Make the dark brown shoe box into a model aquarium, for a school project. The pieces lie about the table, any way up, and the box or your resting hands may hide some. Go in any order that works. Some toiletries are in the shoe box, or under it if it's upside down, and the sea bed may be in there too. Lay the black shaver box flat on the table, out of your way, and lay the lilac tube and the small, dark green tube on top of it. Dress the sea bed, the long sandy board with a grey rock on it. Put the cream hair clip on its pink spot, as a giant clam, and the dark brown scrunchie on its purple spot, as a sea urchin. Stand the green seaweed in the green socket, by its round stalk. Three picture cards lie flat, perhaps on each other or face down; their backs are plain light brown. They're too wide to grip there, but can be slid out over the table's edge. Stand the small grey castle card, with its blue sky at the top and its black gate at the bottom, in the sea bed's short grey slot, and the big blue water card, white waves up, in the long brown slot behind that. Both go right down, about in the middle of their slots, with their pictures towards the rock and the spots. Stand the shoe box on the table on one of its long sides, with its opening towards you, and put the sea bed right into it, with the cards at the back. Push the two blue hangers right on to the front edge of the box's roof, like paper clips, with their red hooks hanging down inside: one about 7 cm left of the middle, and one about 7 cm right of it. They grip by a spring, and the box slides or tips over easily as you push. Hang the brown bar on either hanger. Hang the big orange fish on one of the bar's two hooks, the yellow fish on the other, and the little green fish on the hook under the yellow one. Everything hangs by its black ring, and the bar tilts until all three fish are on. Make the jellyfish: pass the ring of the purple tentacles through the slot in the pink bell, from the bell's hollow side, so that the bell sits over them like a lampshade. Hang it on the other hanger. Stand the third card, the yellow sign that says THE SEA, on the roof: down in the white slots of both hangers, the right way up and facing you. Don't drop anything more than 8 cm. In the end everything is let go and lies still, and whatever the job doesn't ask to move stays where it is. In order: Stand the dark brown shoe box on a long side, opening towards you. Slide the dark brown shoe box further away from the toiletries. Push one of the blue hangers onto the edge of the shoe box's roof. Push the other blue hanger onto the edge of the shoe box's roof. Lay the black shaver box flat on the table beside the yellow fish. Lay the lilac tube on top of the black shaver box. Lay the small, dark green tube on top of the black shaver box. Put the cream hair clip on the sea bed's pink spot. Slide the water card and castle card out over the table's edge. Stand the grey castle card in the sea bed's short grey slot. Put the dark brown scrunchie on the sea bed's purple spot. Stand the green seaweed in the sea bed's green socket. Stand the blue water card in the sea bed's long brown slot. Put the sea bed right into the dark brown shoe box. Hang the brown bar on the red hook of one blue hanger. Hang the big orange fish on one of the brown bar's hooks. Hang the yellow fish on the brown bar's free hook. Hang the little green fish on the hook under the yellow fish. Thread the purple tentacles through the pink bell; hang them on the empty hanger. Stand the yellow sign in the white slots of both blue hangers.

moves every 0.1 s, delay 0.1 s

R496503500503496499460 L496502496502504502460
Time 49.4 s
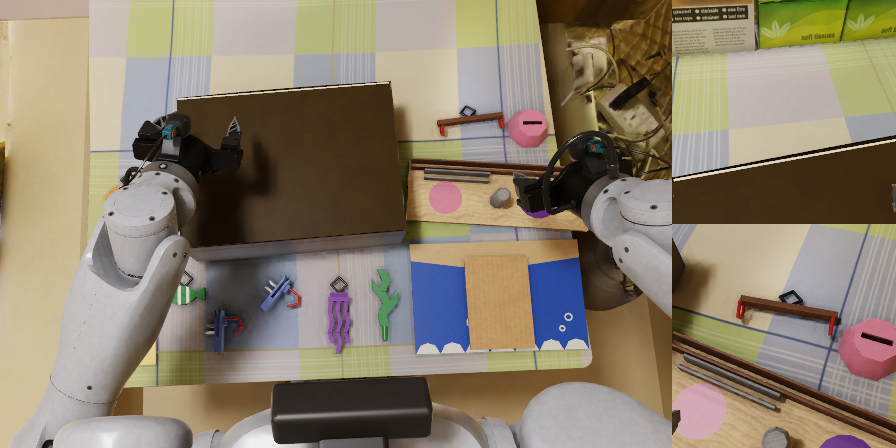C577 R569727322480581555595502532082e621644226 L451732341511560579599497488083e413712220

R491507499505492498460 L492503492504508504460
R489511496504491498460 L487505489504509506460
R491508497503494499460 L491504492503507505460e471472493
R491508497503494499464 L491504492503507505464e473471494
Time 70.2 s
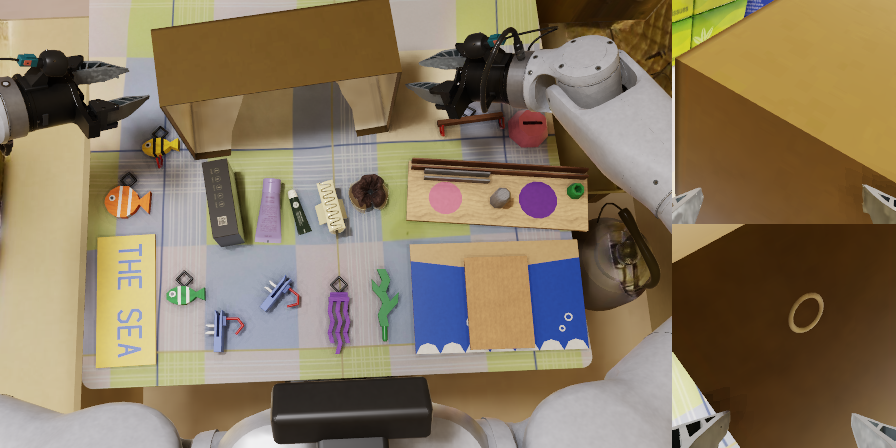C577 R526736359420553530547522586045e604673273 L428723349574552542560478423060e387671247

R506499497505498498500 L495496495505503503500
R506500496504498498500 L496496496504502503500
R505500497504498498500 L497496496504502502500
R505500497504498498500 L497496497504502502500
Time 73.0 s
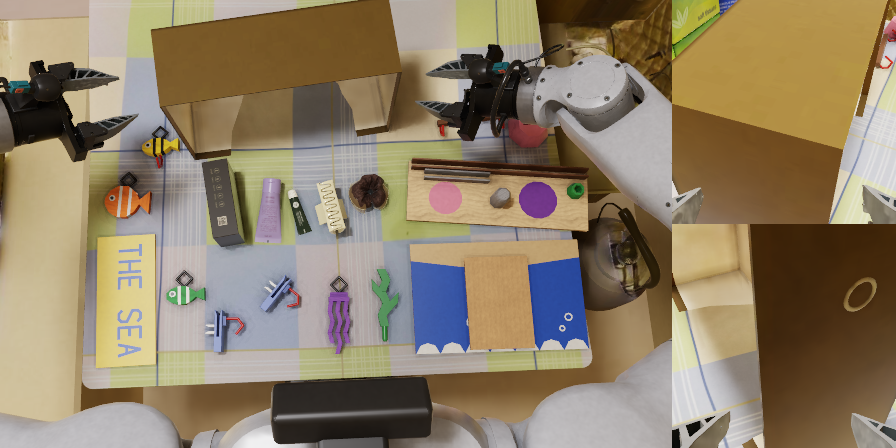C577 R529736354421553531536500593045e608671269 L426719343574553542550500413060e384666240

hold
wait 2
R501502501501500499500e500500500
R503510501504500496500e500501499
R505519501507500491500e501501498
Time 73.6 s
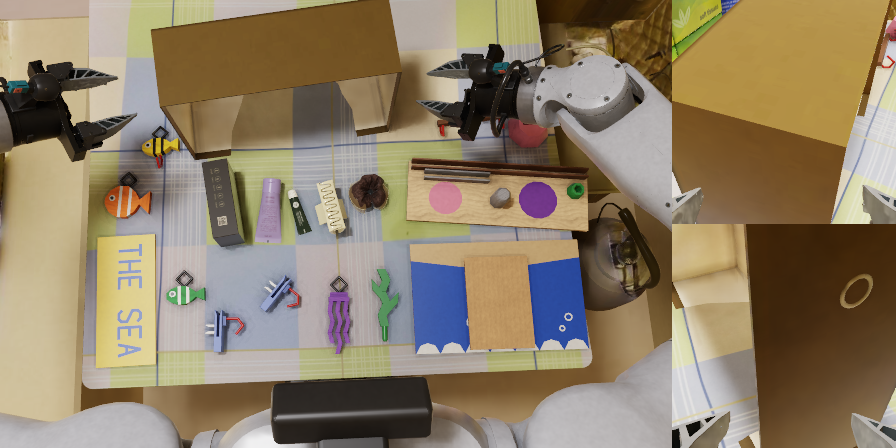C577 R530736355422553532536497593045e608671268 L426719343573553543550500413060e384666240

R506526499510500488500e501501497
R505527498514499487500e502501496
R503526496517498487500e502502495
R499520494520496488500e502502495
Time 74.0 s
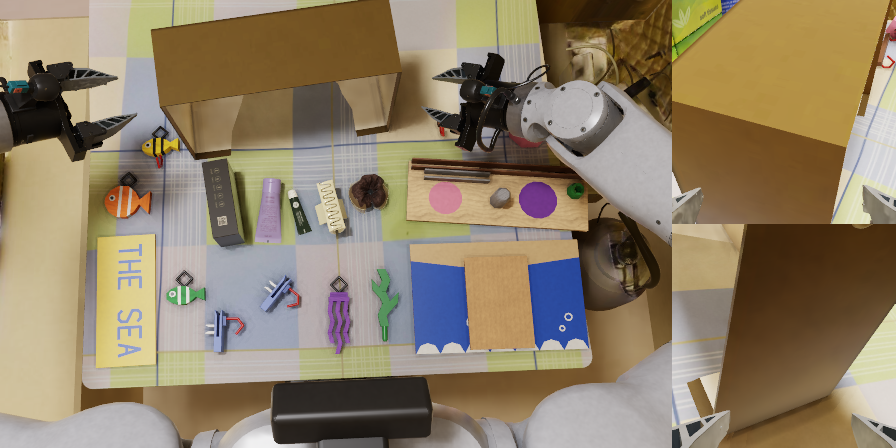C577 R533746356432559544534472590045e608672267 L426719343574553543550500413060e384666240

R493514490521494490500e503502494
R487507485521493494500e503502494
R481500480521492497500e503502494
R477495475520491499500e503502494
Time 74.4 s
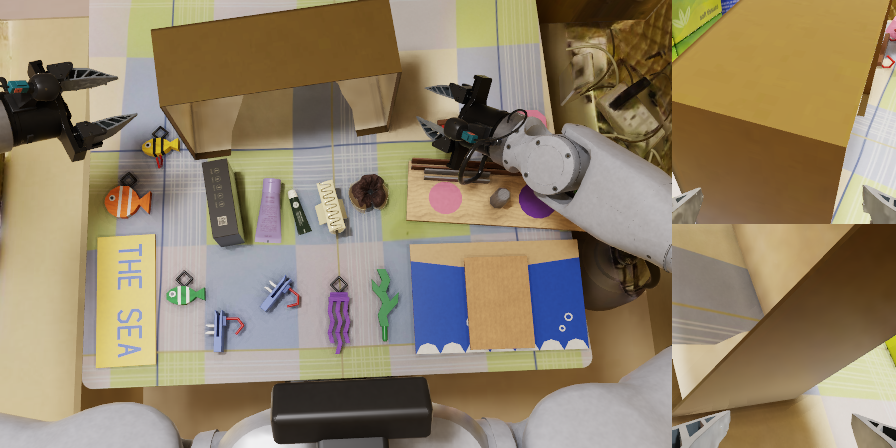C577 R530750353435549557522439577045e609672265 L426719343574553543550500413060e384666240

R474490472517490502500e502502495
R475488471514490504500e502501496
R479488473512492505500e502501496
R484491477508494504500e501501497
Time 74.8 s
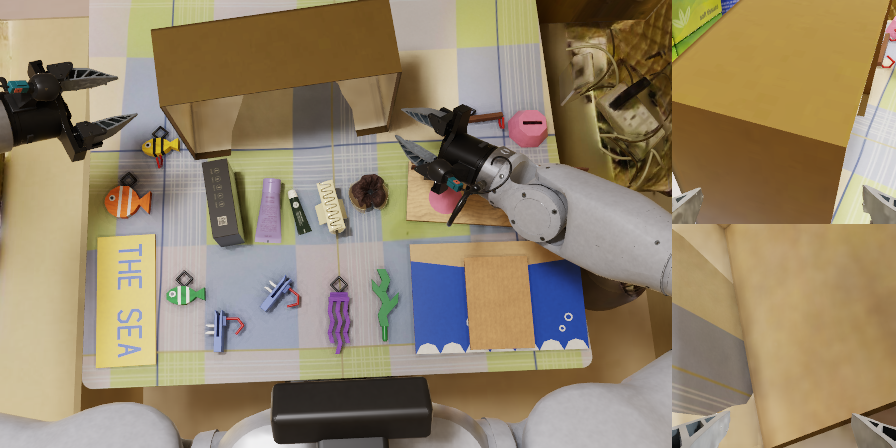C577 R520744343425531559515422560045e610673264 L426719343574553543550500413060e384666240

R491495485503497503500e501500498
R496498494e501500499
R499500497
R499500498
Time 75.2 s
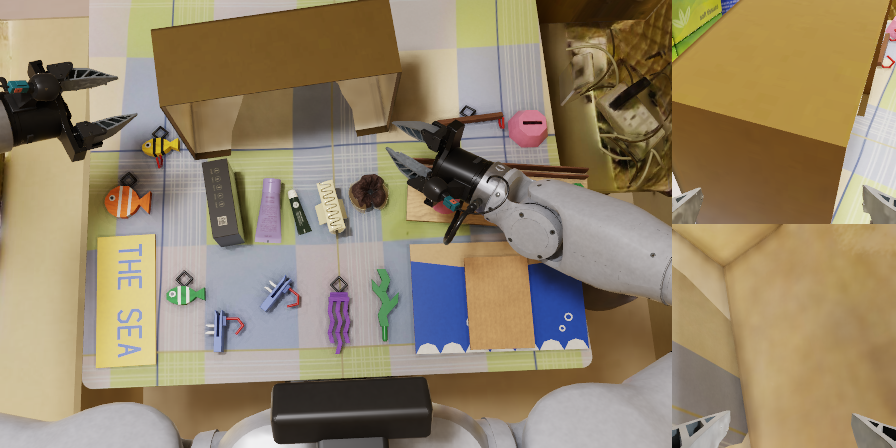C577 R517743338422525557516419557045e611673263 L426719343574553543550500413060e384666240

hold
hold
R493496503505499498500e497501505
R477486513516497493500e491502516
R454469520529494490500e482503528
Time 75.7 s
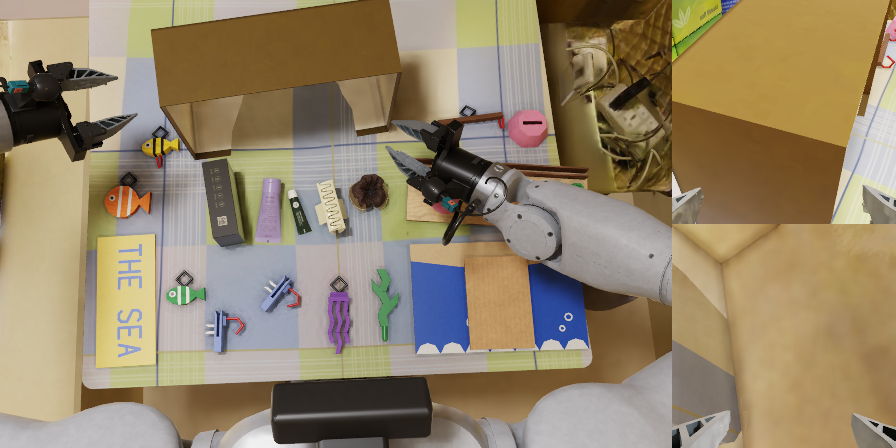C577 R516742339423524559512415551045e609673265 L426719343574553543550500413060e384666240

R439451518537492491500e477501535
R439445509536491494500e476498533
R456458501525492498500e483497523
R479482498511496500500e492499511
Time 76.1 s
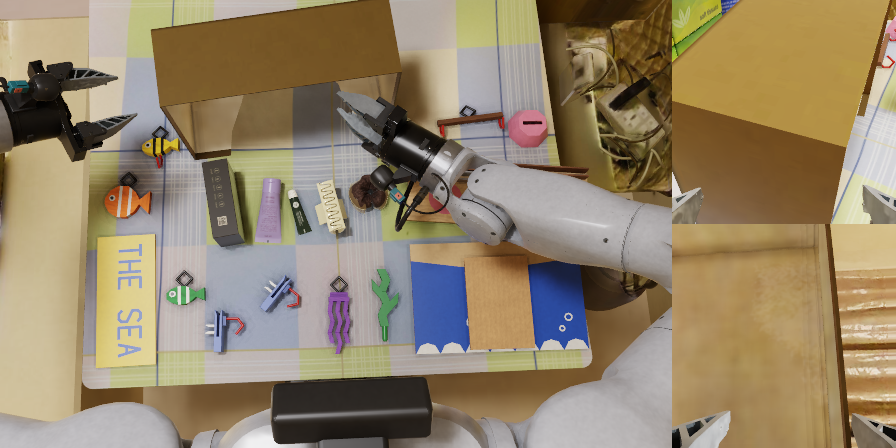C577 R496724345419503558500400506045e602673275 L426719343574553543550500413060e384666240

R494498499
hold
hold
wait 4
R498499506500500500479
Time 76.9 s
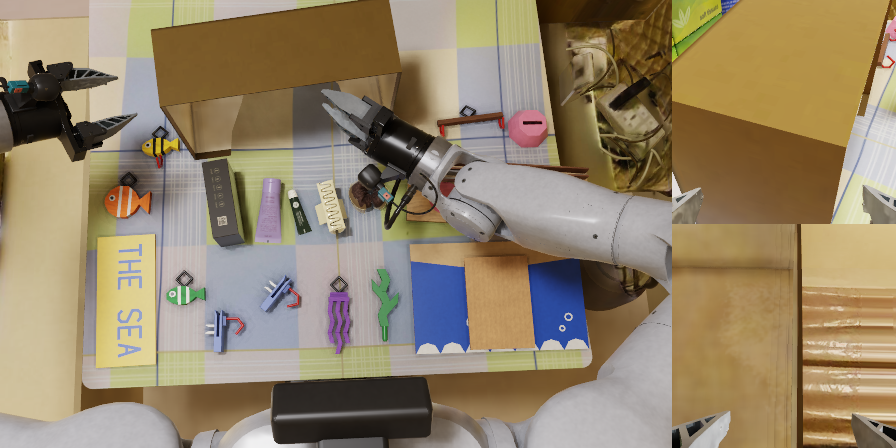C577 R493721344417500556500400500045e600673277 L426719343574553543550500413060e384666240

R495499511500500500479
R493497513500500500489
R494498510
R494498510
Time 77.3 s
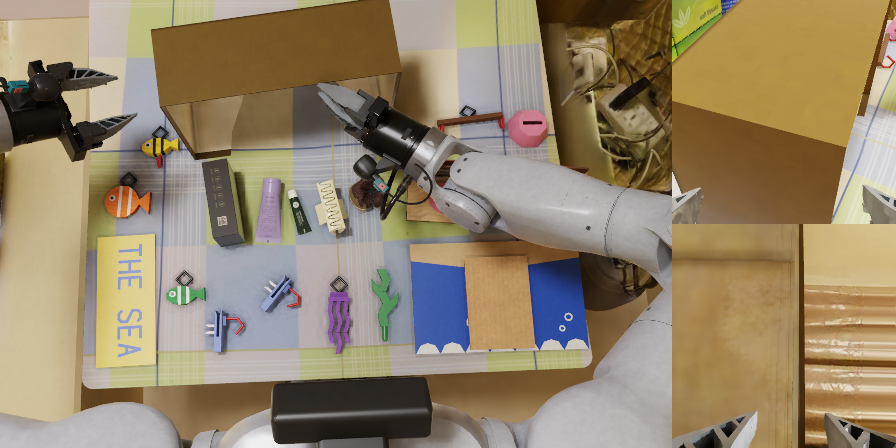C577 R491721348418500557500400500025e598674279 L426719343574553543550500413060e384666240

R493498512
R493497513
R494497510
R497498505500500500475
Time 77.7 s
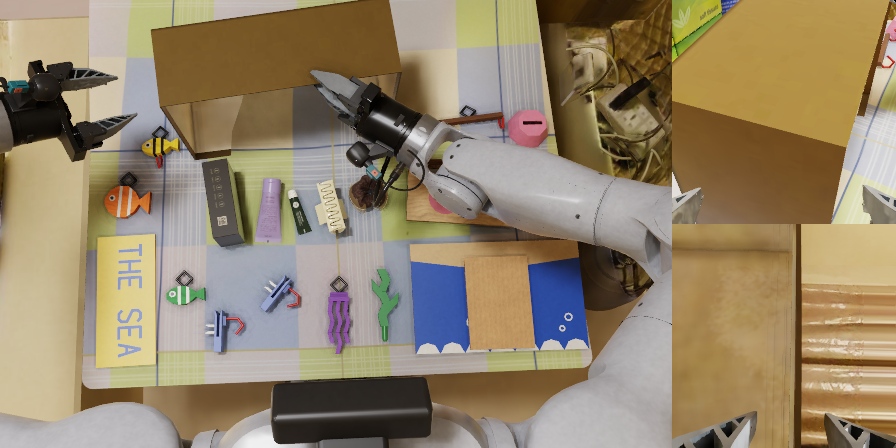C577 R488720352418500557500400500025e595674281 L426719343574553543550500413060e384666240

R499499501500500500475
R500500500500500500489
hold
hold
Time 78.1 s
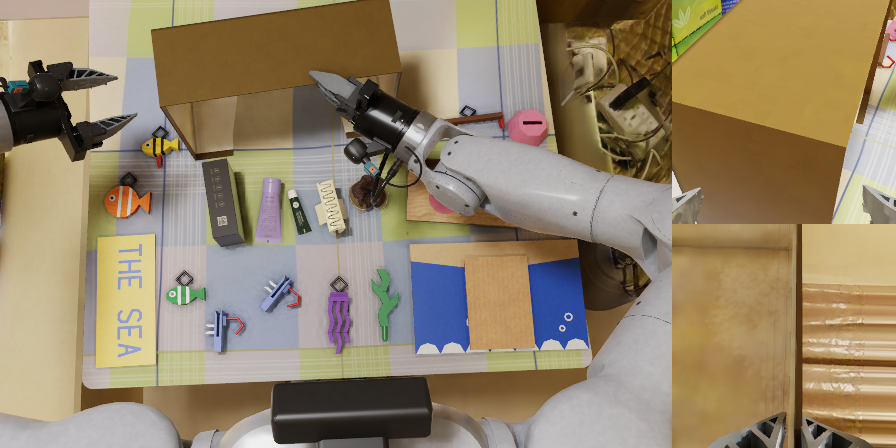C577 R488720353418500557500400500003e595674282 L426719343574553543550500413060e384666240

hold
R500495501
R500490501
R501491507500501500498
R502493514500503501498
R501495514
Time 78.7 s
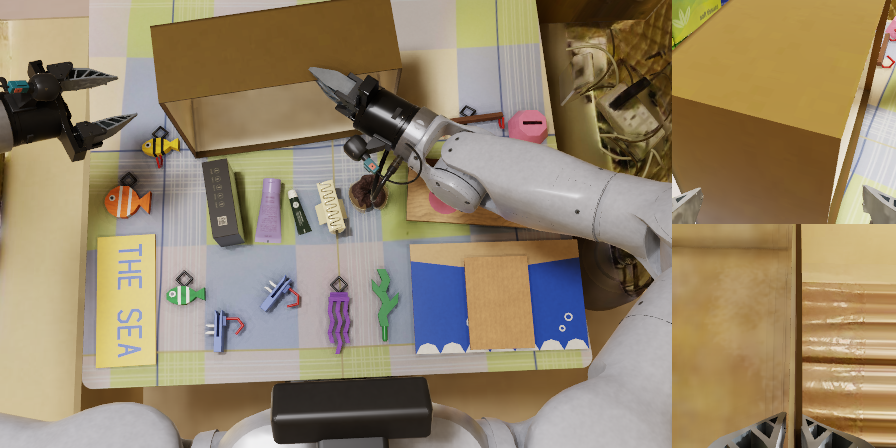C577 R488719355418501558499400501003e595673282 L426719343574553543550500413060e384666240

R499496512501502500498
R500497512
R500496512500502501498
R500496510
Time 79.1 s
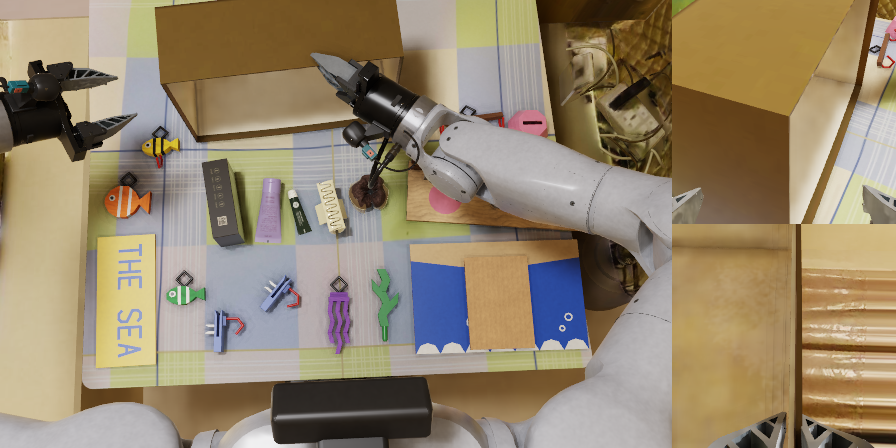C577 R489719360420501560499400500003e593674283 L426719343574553543550500413060e384666240

R499497509501502500498
R500498509
R499498508
R499498508500501501498
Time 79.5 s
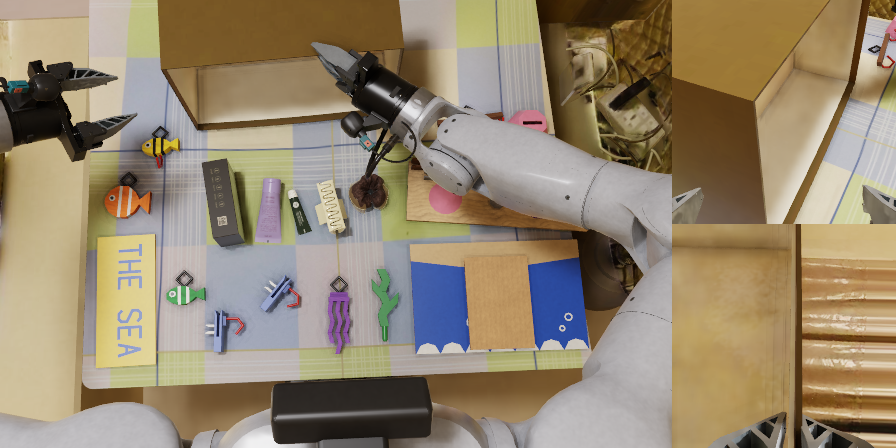C577 R489718363421501562499400500003e592674284 L426719343574553543550500413060e384666240

R499497507
R499497505500501501498
R500498505
R500498505500501500498
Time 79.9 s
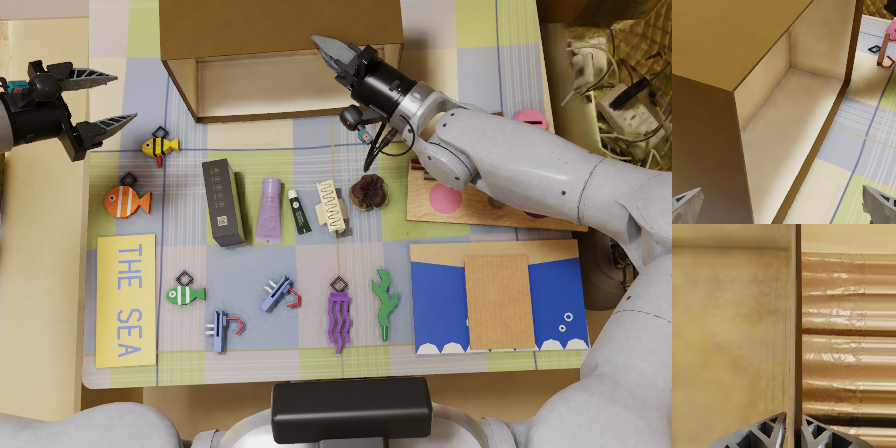C577 R489718365422500563500400500003e591674285 L426719343574553543550500413060e384666240

R500498505
R499497505
R499497505501501501498
R499497505
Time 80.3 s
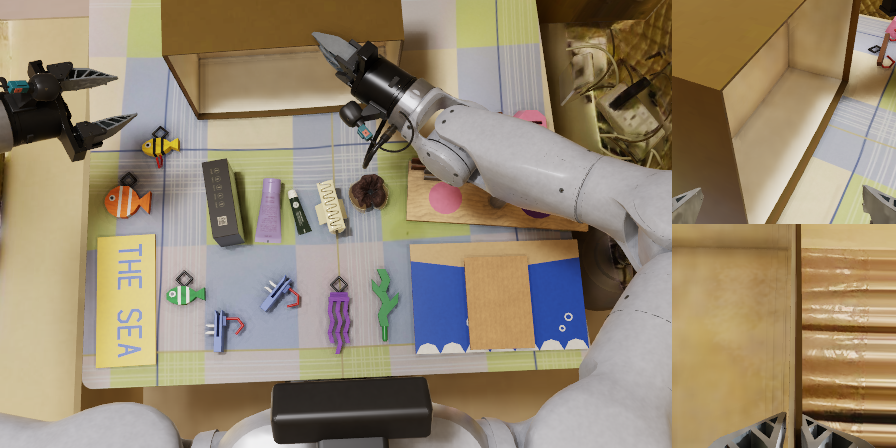C577 R489719367423501564499400500003e590675285 L426719343574553543550500413060e384666240

R500498505
R500498503
R499499502
R499500501
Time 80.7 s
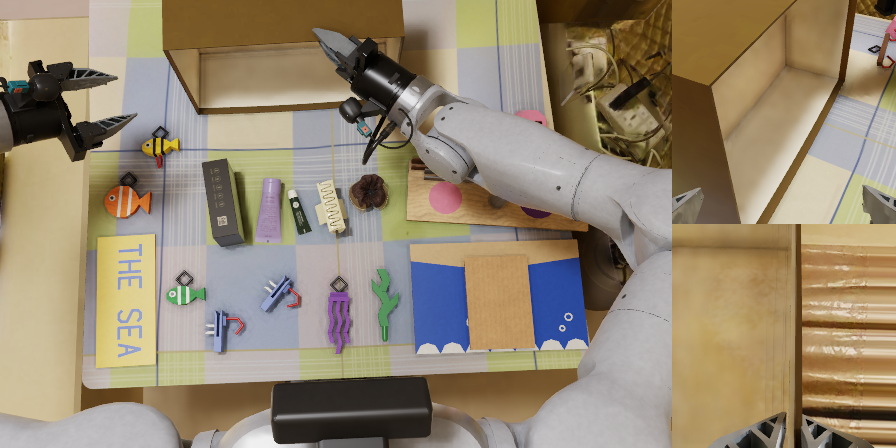C577 R489719369423500564500400500003e589675286 L426719343574553543550500413060e384666240

R499500501
R499501500
R499501500
R499502500
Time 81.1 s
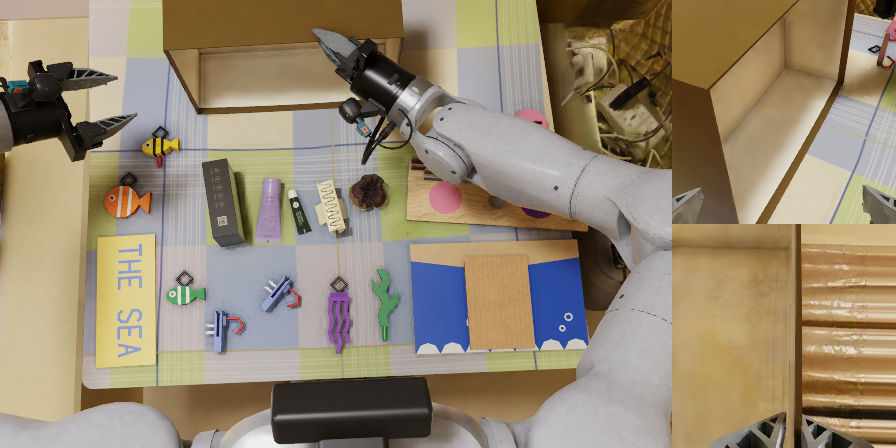C577 R489720369423500564500400500003e589676286 L426719343574553543550500413060e384666240

hold
hold
hold
hold
L503507488500496500469
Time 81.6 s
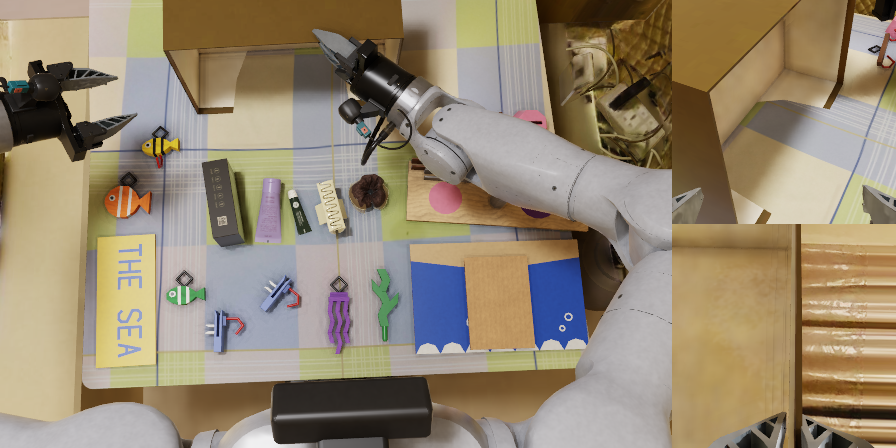C577 R489720369423500564500400500003e588676286 L426719343574553543550500413060e384666239

L507515475500491500469
L508522465498491501483
L506517473498495501500
L506516475498494500500
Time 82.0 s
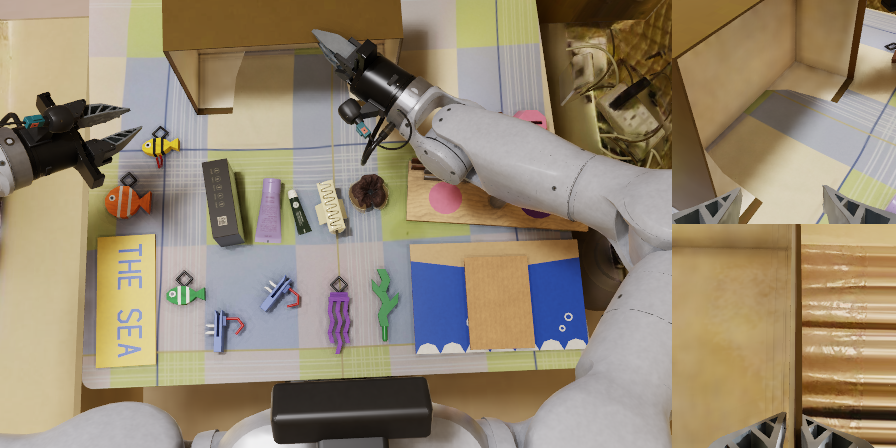C577 R489720369423500564500400500003e588676286 L428724335568553551559501419030e382659230

L507518472499491500500
L509522464498491500500
L506516474498494500500
L506516475498494500500
